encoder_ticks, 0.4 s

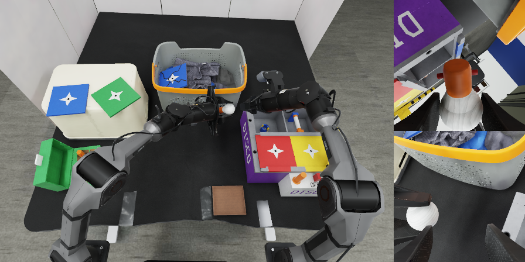R joints 0 104 -93 35 60 -31, 451 -192 242, 41 53 -75, 41 -83 -36, 49. L joints -34 125 -100 -82 26 -46, 451 -127 218, 41 -82 -40, 78 8 62, 37. Camera -4 -7 857, 50 -2 -87, 1 -100 2
2045,3235,986,2450,2731,1699,49,1658,3472,911,1114,2342,1523,37

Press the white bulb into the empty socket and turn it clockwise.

2080,3272,998,2579,2700,1626,50,1670,3496,894,1070,2318,1481,26
